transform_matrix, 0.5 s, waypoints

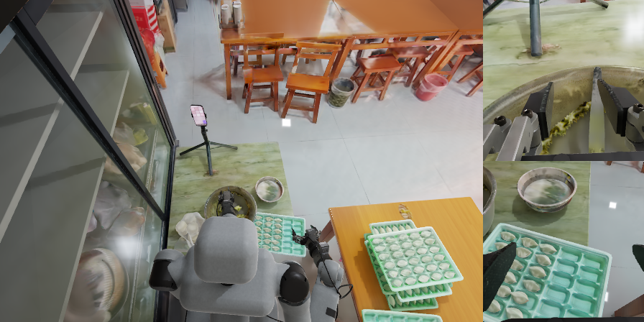R 302 -338 256, 79 21 -58, 26 -96 1, 100. L 534 94 135, 83 20 -52, 21 -98 -2, 40. Camera -116 -40 1495, 54 3 -84, 7 -100 1
right matrix: 0.556 0.263 0.788 0.302 0.164 -0.965 0.206 -0.338 0.815 0.014 -0.580 0.256; gripper: 0.100
left matrix: 0.513 0.215 0.831 0.534 0.092 -0.976 0.196 0.094 0.853 -0.024 -0.521 0.135; gripper: 0.040

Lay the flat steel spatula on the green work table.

left matrix: 0.528 0.194 0.827 0.527 0.108 -0.981 0.161 0.068 0.842 0.004 -0.539 0.104
